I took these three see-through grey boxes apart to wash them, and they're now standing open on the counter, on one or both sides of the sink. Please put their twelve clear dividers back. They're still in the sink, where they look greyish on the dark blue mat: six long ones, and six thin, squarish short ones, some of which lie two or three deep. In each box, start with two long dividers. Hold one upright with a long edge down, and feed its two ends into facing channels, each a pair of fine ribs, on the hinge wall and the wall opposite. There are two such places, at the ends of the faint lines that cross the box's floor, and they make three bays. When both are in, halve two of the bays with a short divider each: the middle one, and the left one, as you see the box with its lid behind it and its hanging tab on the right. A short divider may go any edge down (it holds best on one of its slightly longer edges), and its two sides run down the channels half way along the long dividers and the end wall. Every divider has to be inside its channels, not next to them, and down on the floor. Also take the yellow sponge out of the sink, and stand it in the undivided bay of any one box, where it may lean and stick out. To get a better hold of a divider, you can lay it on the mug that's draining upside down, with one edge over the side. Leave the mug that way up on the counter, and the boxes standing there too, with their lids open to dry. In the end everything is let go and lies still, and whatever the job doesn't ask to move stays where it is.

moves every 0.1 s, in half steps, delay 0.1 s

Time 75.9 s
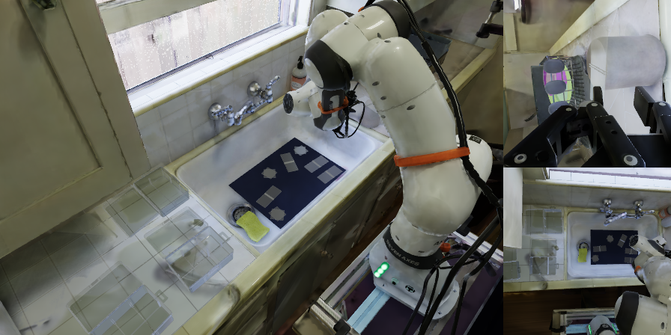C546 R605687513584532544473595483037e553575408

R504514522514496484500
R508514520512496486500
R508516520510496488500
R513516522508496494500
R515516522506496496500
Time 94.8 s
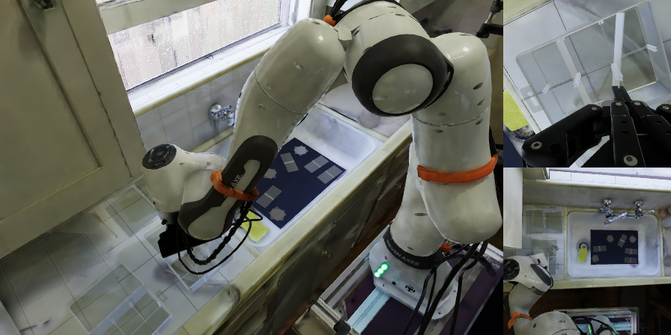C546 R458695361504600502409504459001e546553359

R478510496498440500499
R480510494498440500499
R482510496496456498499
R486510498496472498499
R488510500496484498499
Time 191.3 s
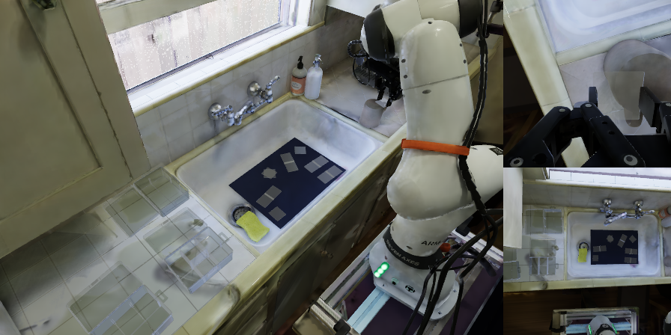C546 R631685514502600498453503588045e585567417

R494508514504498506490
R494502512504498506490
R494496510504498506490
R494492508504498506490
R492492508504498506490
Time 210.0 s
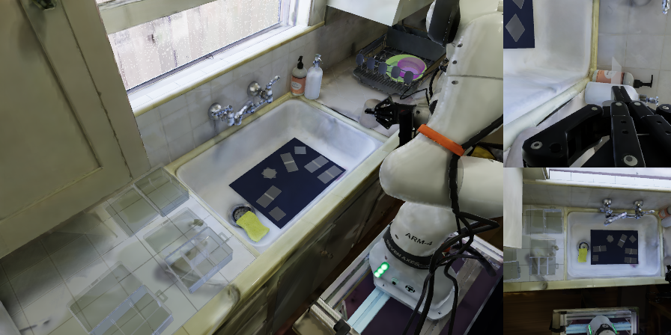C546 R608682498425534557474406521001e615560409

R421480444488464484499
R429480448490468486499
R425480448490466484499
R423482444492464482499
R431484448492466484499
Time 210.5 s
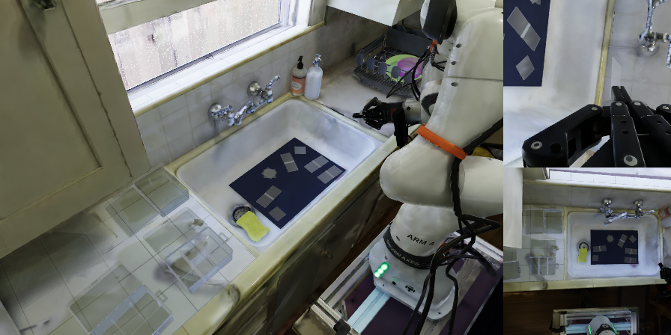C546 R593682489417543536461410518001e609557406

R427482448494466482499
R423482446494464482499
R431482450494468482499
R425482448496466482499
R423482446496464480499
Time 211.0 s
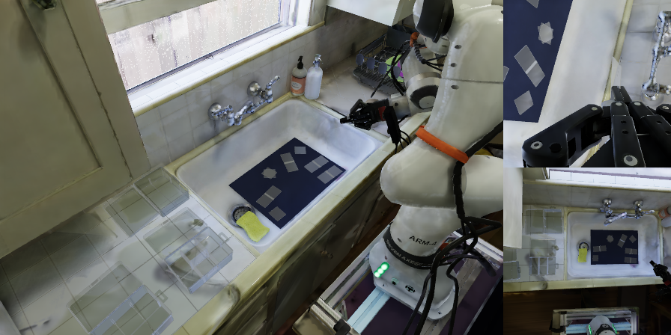C546 R579682481415550517451414510001e603554404

R431484448498468482499
R427484448498466482499
R425484446498464480499
R435484451498468482499
R431482448500466480499
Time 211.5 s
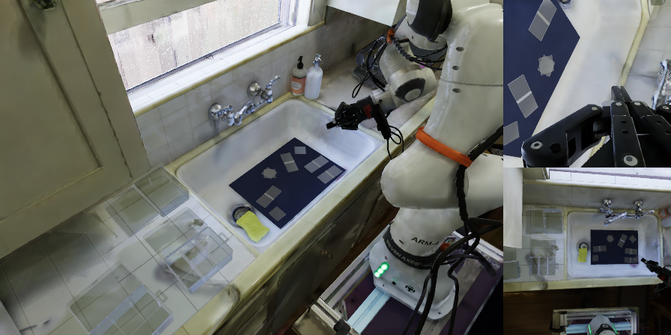C546 R567682474418557499443418500001e598551401

R429482444502464480499
R439484449502468482499
R435484447504466482499
R433484442504464480499
R443486447504468482499
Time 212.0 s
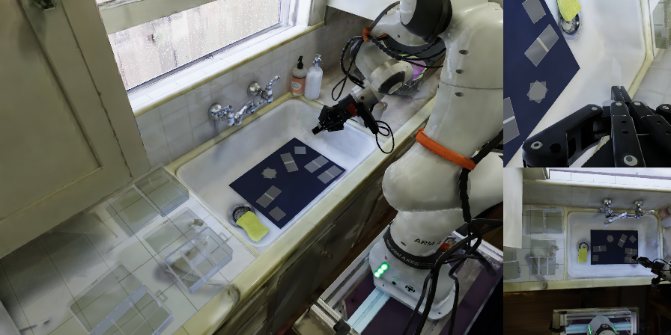C546 R553682465425564482438423486001e593549398

R441486443506466480499
R439486439508464480499
R449486445508468482499
R445486439508466482499
R445486435510464482499
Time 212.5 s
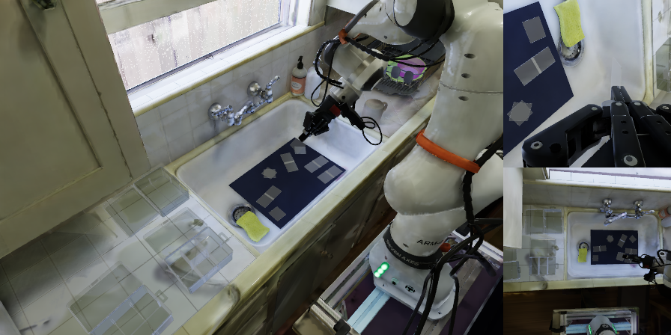C546 R540682455438571468436430468001e588547394

R455486443510468484499
R451486439512466484499
R450486433512464484499
R459488439512470486499
R455488435512468484499
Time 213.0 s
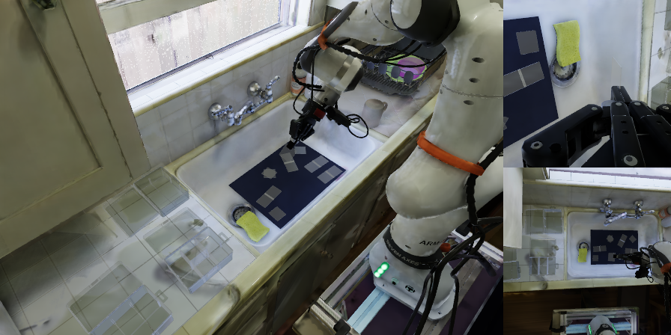C546 R529682444451577459441436451001e584545390

R456488431514464484499
R463488439514468486499
R462488433516466486499
R462488427516464488499
R469488435516468488499
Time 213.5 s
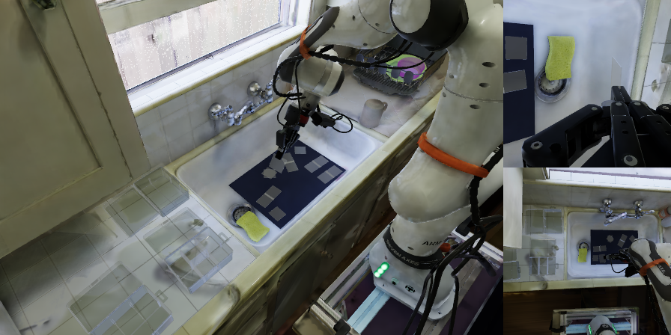C546 R520682432466582455449443435001e580544385

R466488431516468488499
R466490427518466490499
R472490433516468490499
R470490429518466492499
R470490425520464492499
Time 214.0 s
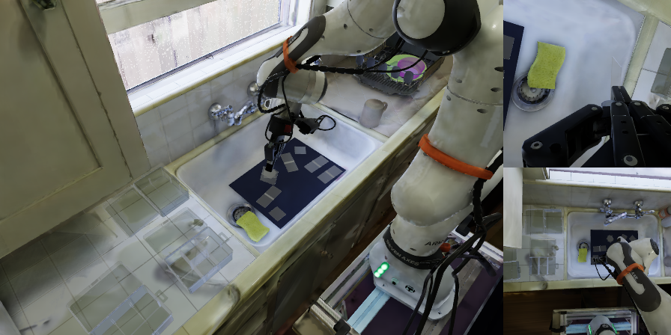C546 R512683419479587455462451422001e577542379

R474490433520468492499
R472488427520466492499
R470488425520464494499
R473488435520468496499
R472490431520466496499
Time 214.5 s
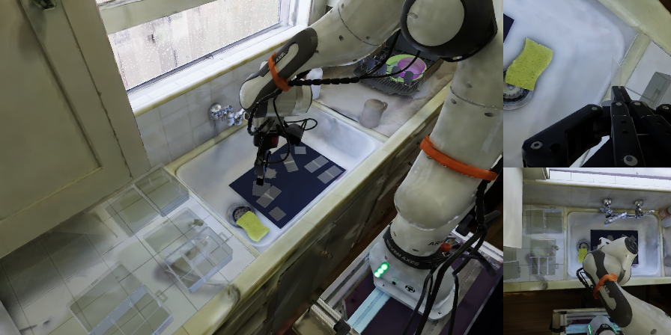C546 R505683405491591460480459411001e575541374

R470490429522464496499
R473490437520468498499
R470490431520468498499
R468490429522466500499
R471490437520468500499
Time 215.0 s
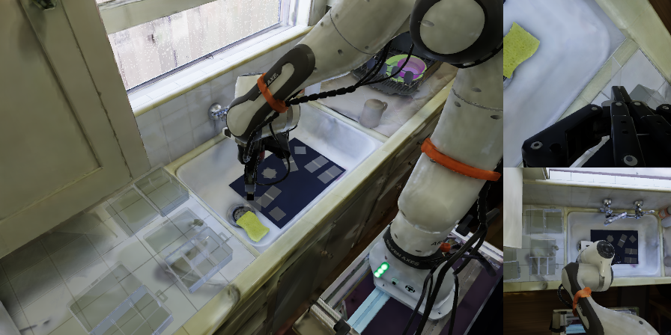C546 R498684392500594467499467406001e573541370

R468490433520466502499
R466490431520464502499
R469490441520468502499
R465492435520466504499
R462494431520464504499
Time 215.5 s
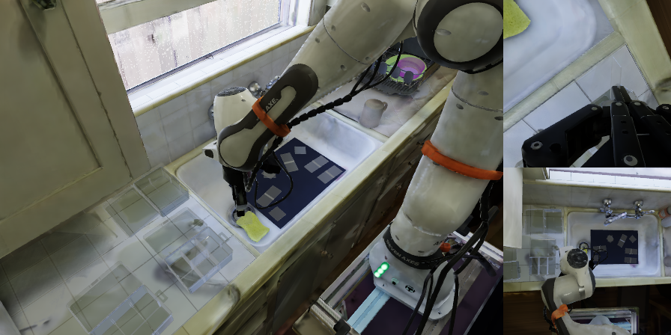C546 R491684378505597476521476405001e571541366

R465494439518468504499
R462498433518466506499
R456500431518464508499
R457500439516468506499
R452500433516466508499
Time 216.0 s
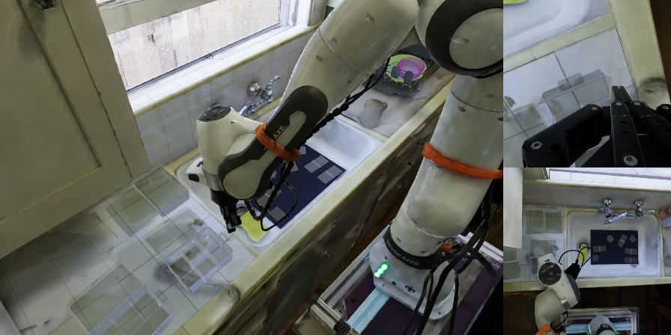C546 R485684365506599487542486410001e569541362

R446500429516466508499
R447500439514470508499
R439502437512470508499
R431506436512470508499
R421510444510472508499
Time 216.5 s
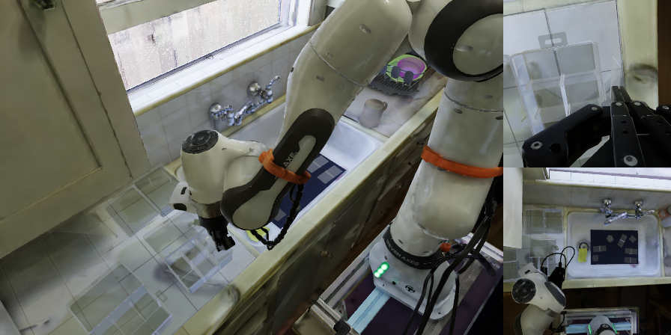C546 R479685354504600496558494419001e565542361

R413514448508476508499
R431512466504486506499
R432514482504492504499
R436516495
R436514499
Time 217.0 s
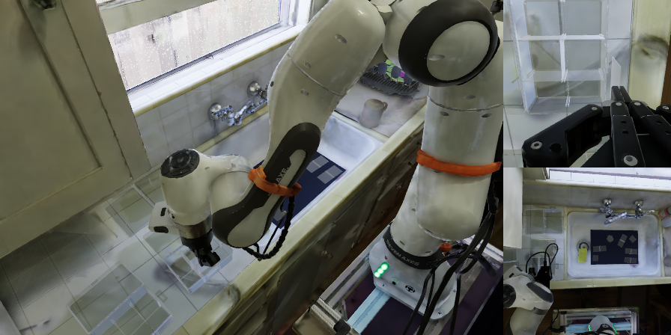C546 R469687346501600499568498427001e557546362

R450510499
R456508499
R462506501
R464504501
R466504503
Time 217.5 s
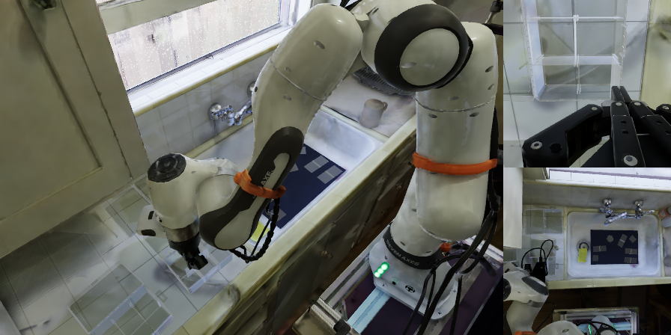C546 R461689345499600498568499427001e552550364

R470504503
R470504503
R472502503506498498499
R476500505506498498499
R482500506506500498499
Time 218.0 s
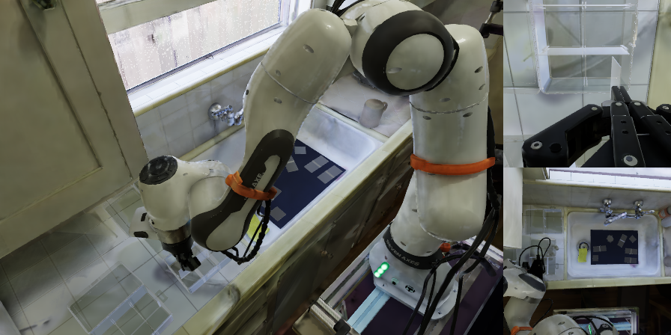C546 R457691345499600497568499427001e549552365

R488498506506500498499
R490496506506500498499
R492496506506498498499
R492494506506498498499
R494496504
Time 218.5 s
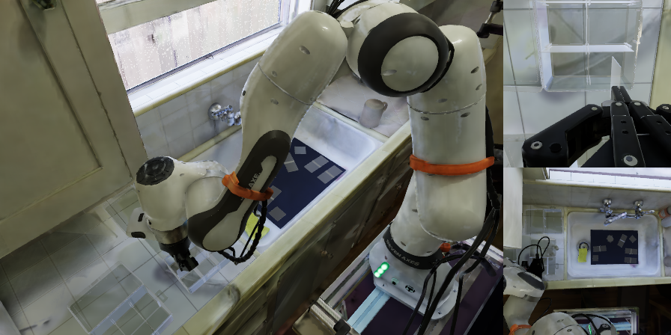C546 R456691345500600498569499427001e548553365

R496498502
hold
hold
hold
hold
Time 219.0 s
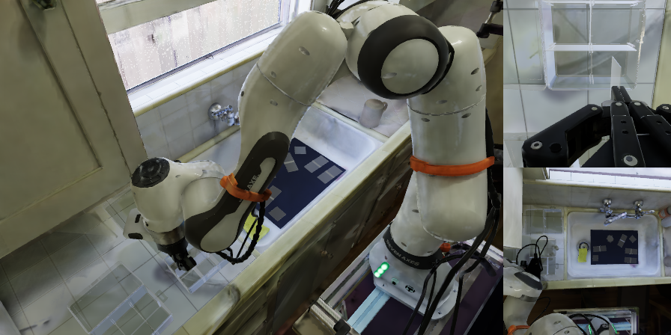C546 R456691346500600500569500427001e547553364

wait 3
R500500500500518500499
R502500500500534500499
R504500500500546500499
R504500498500552500499
R504498496500556500499
R504498494498558500499
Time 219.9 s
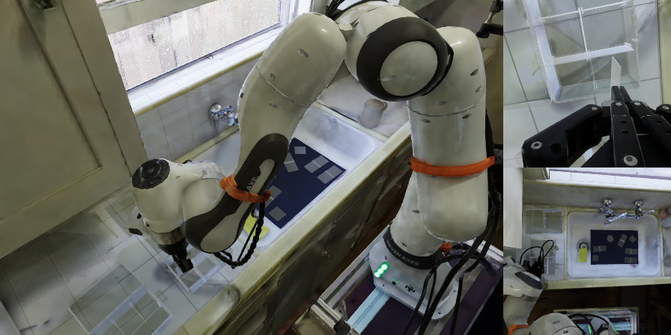C546 R456691346501600501551501414001e547553364

R504496494498558500499
R506496496496558500499
R506494496498558502499
R506494496498558502499
R506494496498556502499
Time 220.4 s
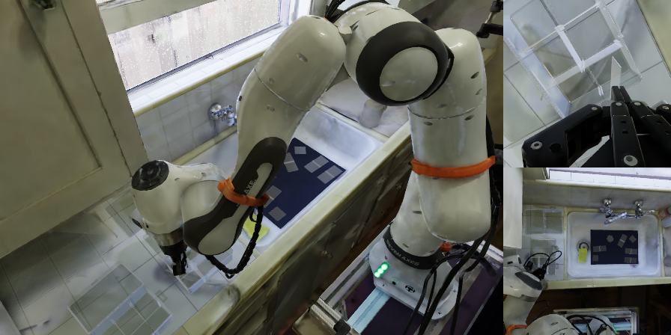C546 R456692347502600501518501402001e546553362

R506492494496554502499
R506492496496540502499
R504492496496526504499
R504492498498514504499
R504494496498508504499
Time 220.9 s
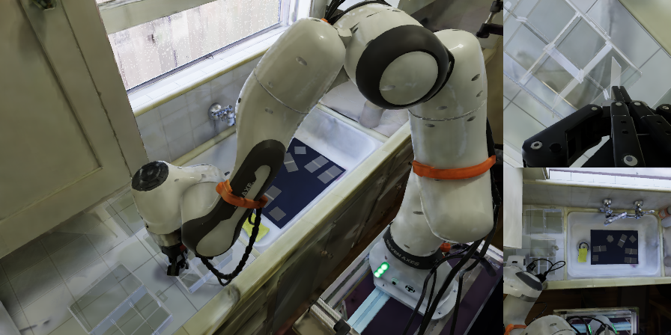C546 R457693347503600501492501400001e546554361

R504498496498506504499
R504502494
R504506496
R504512496
R506516496
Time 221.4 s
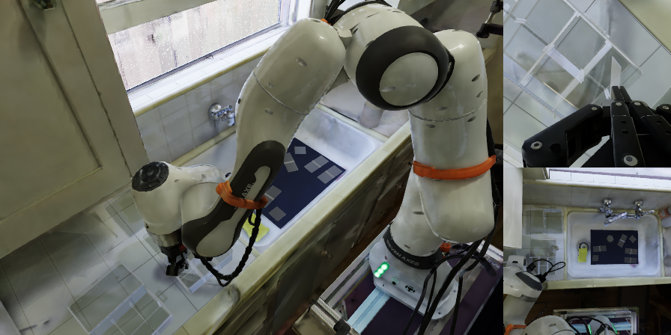C546 R457693347502600501491502400001e546554360

R506522494
R506526494
R506528494
R504528496
R504528498
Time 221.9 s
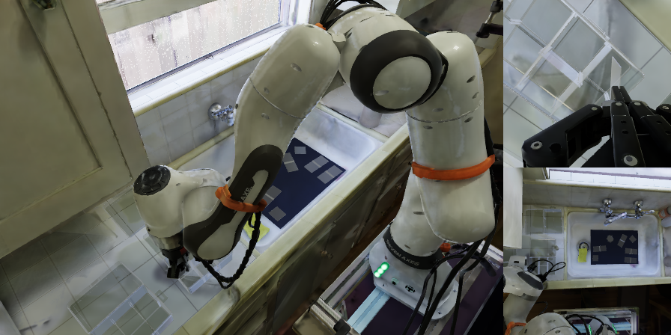C546 R457697346502600501490501401001e544555360

R504526498
R502526500
R504522502
R506516504
R510510506
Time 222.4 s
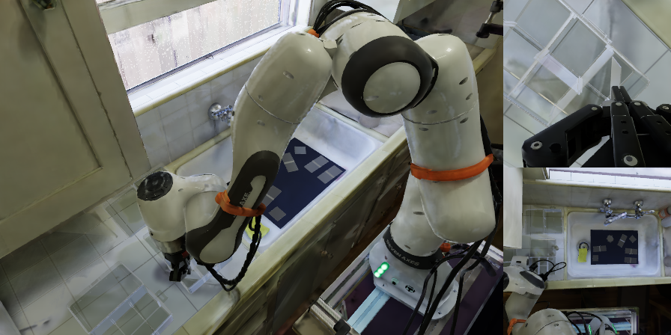C546 R457701347503600500490501401001e542557361

R512506508
R514504508
R516502510
R518502510
R518500510
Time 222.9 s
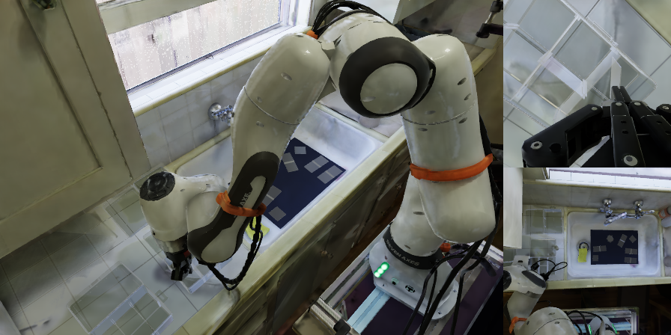C546 R458702348503600501489501401001e542557361

R516498508
R514496506
R510494502
R506492500
R500488494
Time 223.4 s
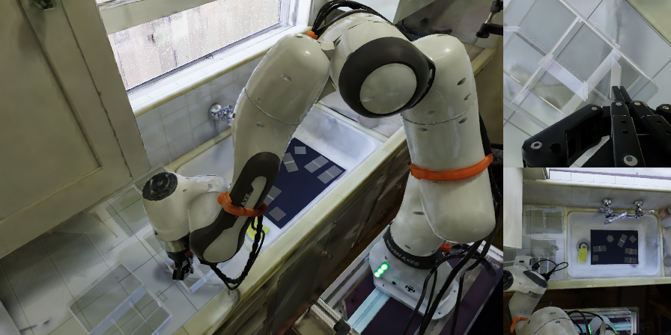C546 R459703348502600500489501401001e542557361

R494484488
R494474488
R492464486
R494452490
R498446492
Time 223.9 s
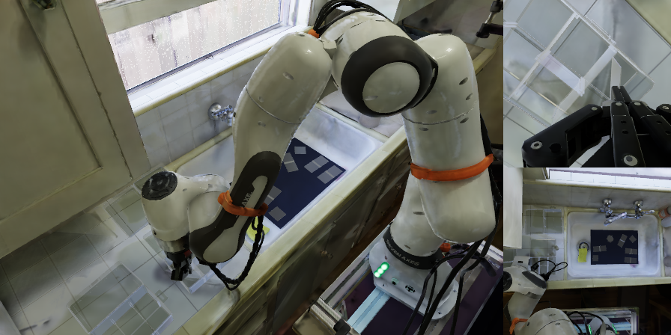C546 R457700347500600500490500401001e543556361

R504442494
R508440494498498498499
R508454496498484496499
R506466498496470496499
R504480502496456496499
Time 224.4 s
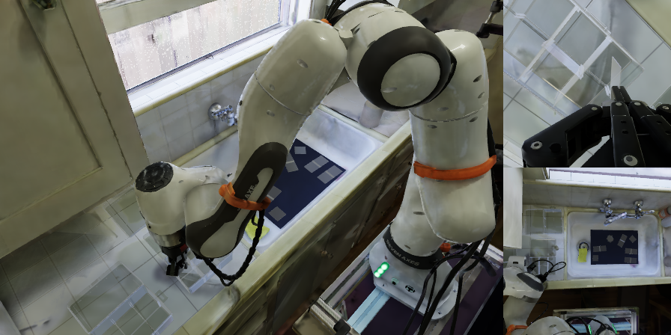C546 R456692347500600502495502400001e547553360

R500488506496448496499
R498492508496444496499
R496494508496440496499
R492496506498440498499
R490498506498440498499
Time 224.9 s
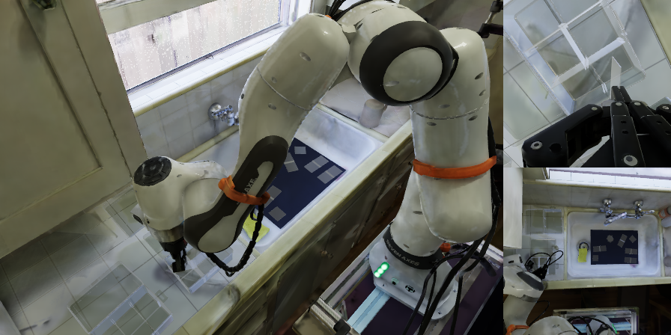C546 R456691348500600501527501404001e547553362

R490500506498440498499
R488502506498438496499
R488502506498438496499
R486504506496440496499
R488506504496452498499
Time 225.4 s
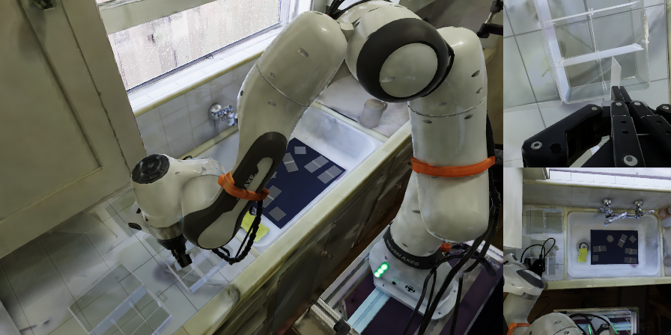C546 R455691350500600502556502417001e547553363

R488508502496462498499
R492510500498476498499
R492512496498486498499
R494508496498490498499
R494506496496492498499
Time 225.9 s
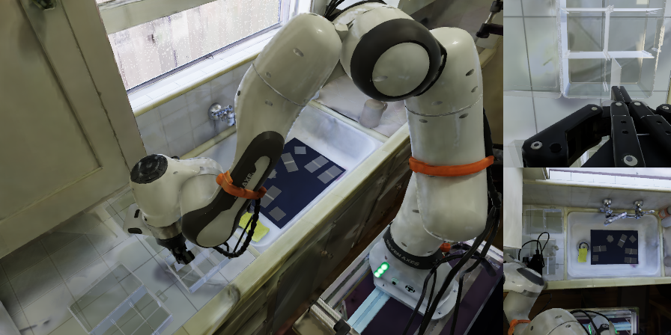C546 R454692350500600502569501428001e546554365

R494502496496494498499
R492500496496494498499
R494500496
R494500496
R496502496
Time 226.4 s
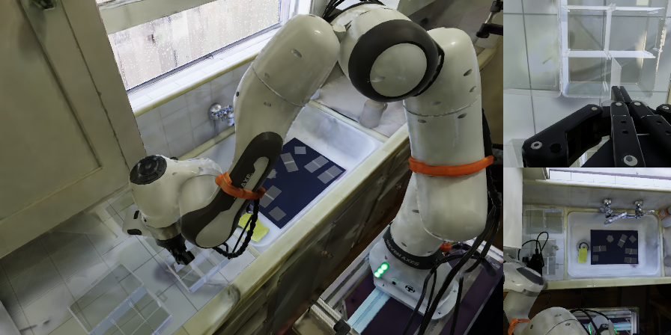C546 R453692350501600502571501429001e545555365

R498502498
hold
hold
hold
R502498496
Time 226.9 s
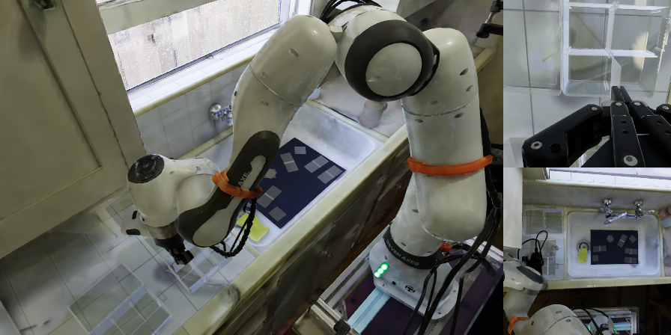C546 R453693350501600500572499431001e545556366

hold
hold
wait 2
R500492500
R500486500
R502484500502510500499
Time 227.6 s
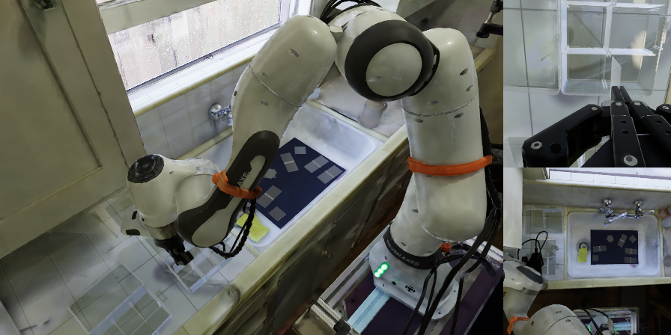C546 R453693350501600500572499430001e545556366

R504482498502518502499
R508484496502534502499
R512486494502546500499
R516490494504556500499
R520492494504560500499
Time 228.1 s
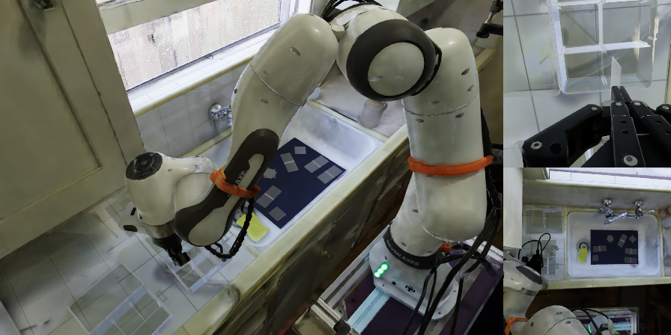C546 R452691349501600498561498421001e545555366

R522492494506562500499
R524492495506562500499
R524492497506562502499
R524492497506562502499
R522492496506562502499
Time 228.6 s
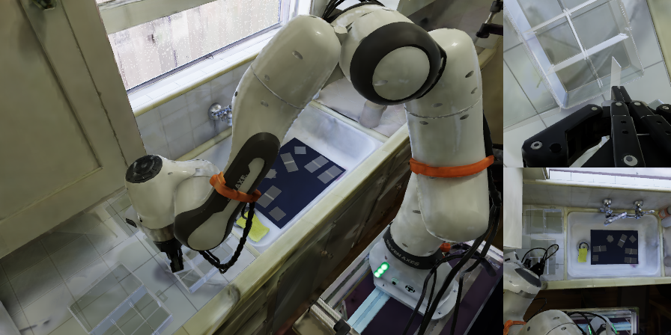C546 R454691347503600498526497404001e546554363

R522492496504562502499
R520498498504552504499
R518502500504542504499
R514504502504528504499
R512502502504518504499
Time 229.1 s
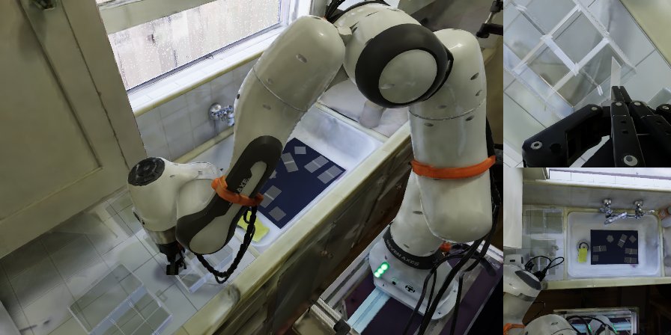C546 R456692346504600498501498400001e546554361

R508502504504512506499
R506504504504510506499
R508508504504508506499
R508512502504508504499
R506514502504506504499
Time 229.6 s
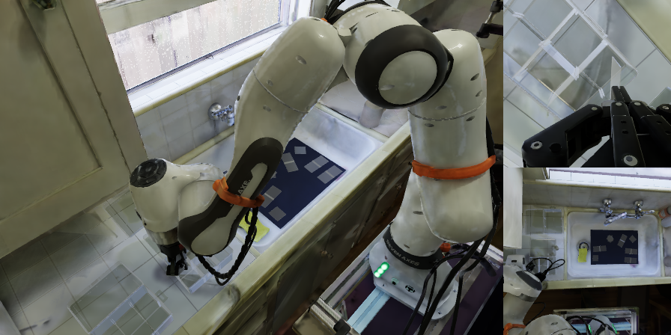C546 R457693346503600498497498400001e546554361

R504516502504506504499
R502522502504506506499
R502528502504506506499
R502532502504506506499
R502532502504504504499
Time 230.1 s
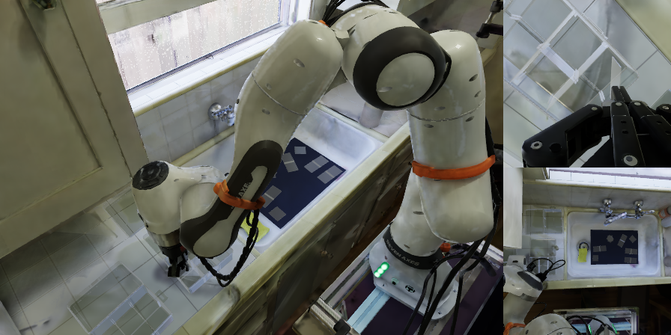C546 R457695345503600498496498400001e545554361

R502532504504504504499
R500532504504504504499
R498530506504504506499
R498530506506504506499
R502524510506504506499
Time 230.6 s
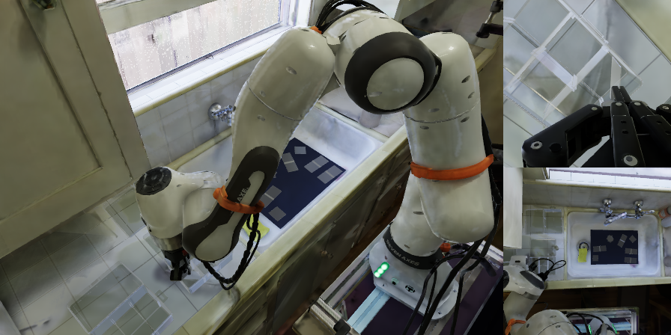C546 R458699345503600497495497400001e543556361

R506518512506504504499
R508512512506504504499
R510508514506502504499
R512508516506502506499
R514506516506502506499
